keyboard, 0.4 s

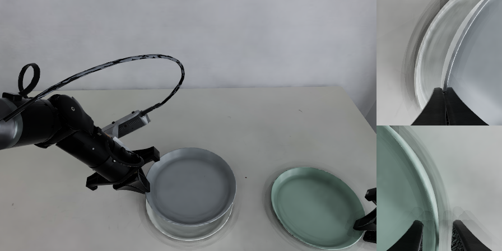R 322 497 216, -37 89 27, 67 46 -58, 23. L -90 455 286, 46 89 5, 88 -46 12, 3. Camera 523, -1 71 70, 100 1 0

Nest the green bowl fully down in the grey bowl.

R> a1 x3 L> f20 s1 x3
